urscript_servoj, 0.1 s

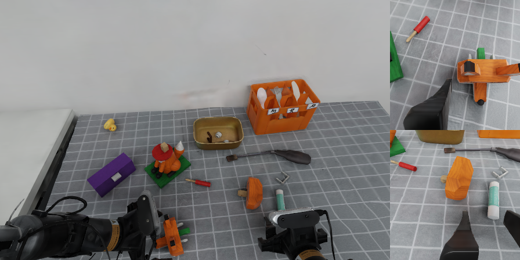R joints 83 108 -11 74 -53 -1, 197 -144 54, 77 9 -63, 12 -99 1, 50. L joints -11 86 -11 85 -32 -34, 163 140 62, 17 -57 -80, -96 -29 0, 99. Camera 11 42 616, 66 2 -75, -1 -100 -3
servoj([1.4433, 1.8800, -0.1906, 1.2951, -0.9326, -0.0232]) # right
rq_move(127) # right
servoj([-0.1985, 1.4979, -0.1848, 1.4819, -0.5532, -0.5900]) # left
rq_move(2) # left

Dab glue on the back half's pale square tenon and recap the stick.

servoj([1.4436, 1.9589, -0.2146, 1.3828, -0.9965, 0.0319]) # right
rq_move(128) # right
rq_move(1) # left
